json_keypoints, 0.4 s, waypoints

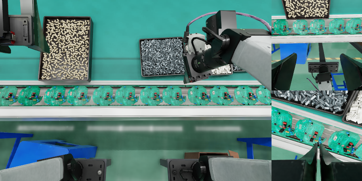R 308 -184 87, 31 21 -93, 29 -95 -11, 4. L 272 250 308, 46 -2 -89, -1 -100 1, 87. Camera 55 6 558, 41 0 -91, 0 -100 0
{"right": {"points": [270.3, -208.4, 198.5, 304.3, -172.3, 88.6, 311.2, -195.0, 85.9]}, "left": {"points": [216.3, 252.2, 414.1, 270.8, 196.8, 308.1, 272.2, 303.8, 306.9]}}

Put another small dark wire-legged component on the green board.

{"right": {"points": [249.0, -223.7, 174.6, 288.8, -182.2, 68.8, 296.0, -202.1, 65.8]}, "left": {"points": [216.3, 252.2, 414.1, 270.7, 196.8, 308.2, 272.2, 303.8, 307.0]}}
